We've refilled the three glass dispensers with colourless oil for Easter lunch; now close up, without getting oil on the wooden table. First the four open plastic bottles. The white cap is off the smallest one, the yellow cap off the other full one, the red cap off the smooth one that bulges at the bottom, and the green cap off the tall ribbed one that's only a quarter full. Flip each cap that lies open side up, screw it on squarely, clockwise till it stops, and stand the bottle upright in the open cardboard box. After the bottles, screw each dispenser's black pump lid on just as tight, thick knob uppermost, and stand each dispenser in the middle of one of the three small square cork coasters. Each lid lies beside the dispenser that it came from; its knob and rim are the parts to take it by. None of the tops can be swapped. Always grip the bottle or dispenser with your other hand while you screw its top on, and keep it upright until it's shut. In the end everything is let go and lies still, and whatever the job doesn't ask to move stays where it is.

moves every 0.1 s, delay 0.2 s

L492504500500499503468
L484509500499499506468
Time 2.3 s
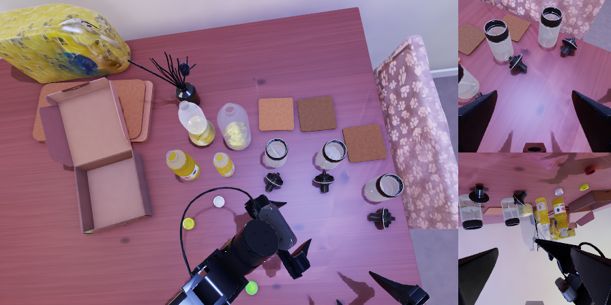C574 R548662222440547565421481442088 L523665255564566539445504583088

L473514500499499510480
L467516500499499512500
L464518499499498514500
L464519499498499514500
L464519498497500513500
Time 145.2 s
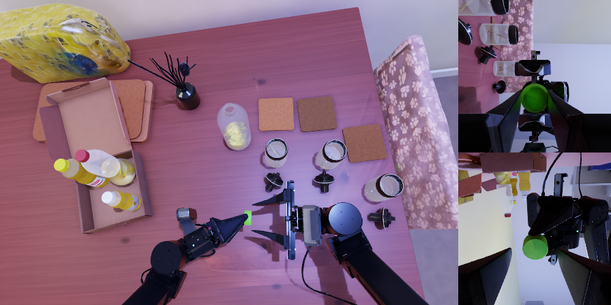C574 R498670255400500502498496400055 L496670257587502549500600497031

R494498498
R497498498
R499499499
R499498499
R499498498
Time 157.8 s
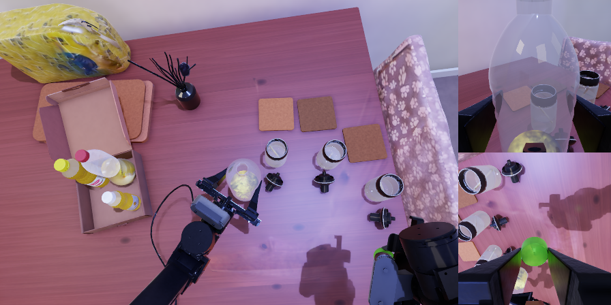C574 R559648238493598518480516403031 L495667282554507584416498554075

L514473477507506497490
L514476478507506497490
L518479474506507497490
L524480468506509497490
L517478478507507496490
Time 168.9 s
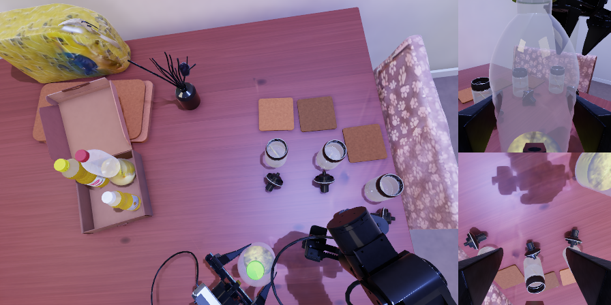C574 R540659243490598515404486524076 L502664236570499571429502570075

R502506512502498498500 L476498508500495501490
R503506511502498499500 L477499507500496501490
R503507513502498498500 L471500508499495501490
R503509515502497498500 L464498510500492501490
R502507511502497498500 L476499507499495501490
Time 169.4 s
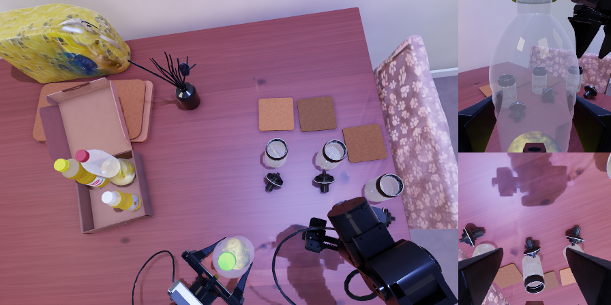C574 R541662247490598515403487523076 L487662240563499578422502563075

R503506511502498499500 L477500505499496501490
R503507513502498498500 L471499505499496501490
R503510515502498498500 L463498507500493501490
R502507511502498498500 L476500504499496501490
R503507511502498498500 L478500502499497501490
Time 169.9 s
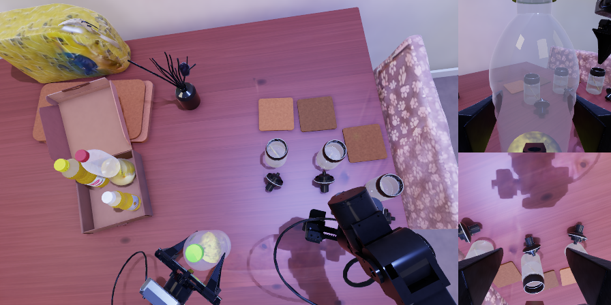C574 R541665251491598516403488521076 L474660243554498584416502554075

R503508512502497498500 L472498502499496501490
R504510515502497498500 L463497504499493501490
R503507511502498498500 L476500502499496501490
R503507511 L478500500499497501490
R503508512501498498500 L472498500499496501490
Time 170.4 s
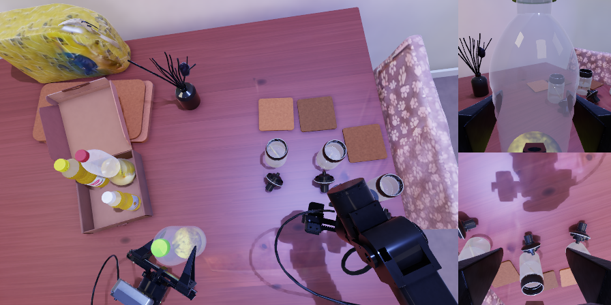C574 R542669255491598516402488519076 L458659245545498589411502545075

R504511515502497498500 L463495501500494501490
R502507511502497498500 L476497500499497501490
R502506511502498498500 L479495499500498501490
R503509512502498498500 L472493498500496501490
R504510515502497498500 L463492499500494501490
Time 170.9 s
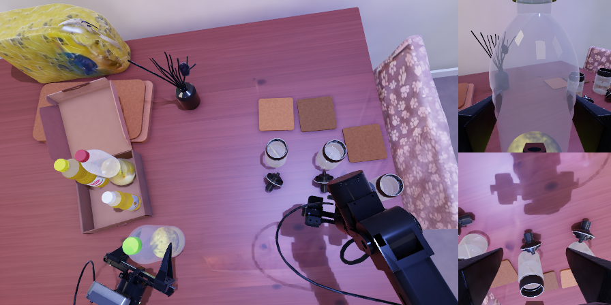C574 R542672259492598516402489517076 L445658245538500593407502538075

R503507511502498498500 L477494499500497501490
R503507511502498498500 L480494498500498501490
R502508512502497498500 L473493498500496501490
R503511514502497498500 L463491499500493501490
R503508511502497498500 L476493499501496501490
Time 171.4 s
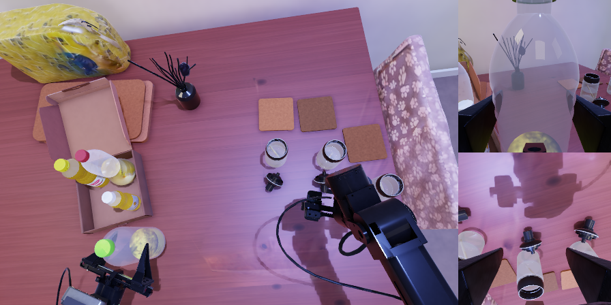C574 R543676263492598516402490515076 L431656244529499596404502529075

R503508510502497498500 L478493500501497501490
R503510511502497497500 L472492500501496501490
R504512513502497497500 L462491501501493501490
R503508510502498498500 L475492501501496501490
R503508510502497498500 L478493503500496501490
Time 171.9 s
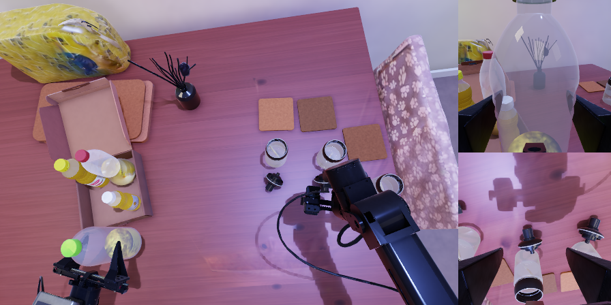C574 R543680266493598517401491512076 L415654244518499598402502518075

R503510511502497497500 L472493506500494501490
R504513513502496497500 L462492509500491501490
R504509510501497497500 L474494506501494501490
R503509511502497497500 L478495512501493501490
R503510512502496497500 L477497520500492500490
